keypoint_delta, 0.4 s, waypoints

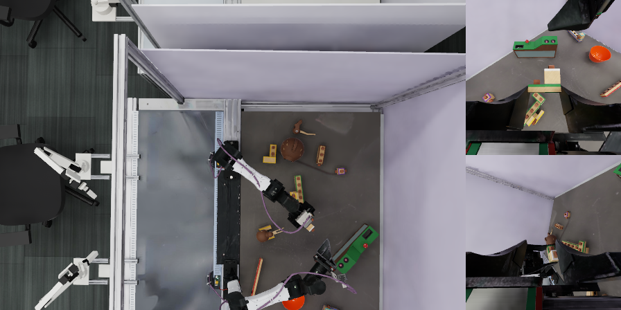R 365 1687 -347, 64 17 75, 16 92 -35, 66. L 291 1770 -257, 70 31 -65, -68 0 -73, 63. Camera 2009, -3 100 2, 100 3 0

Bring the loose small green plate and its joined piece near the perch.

R536487469529548479513526451 L525520454541510544479513490
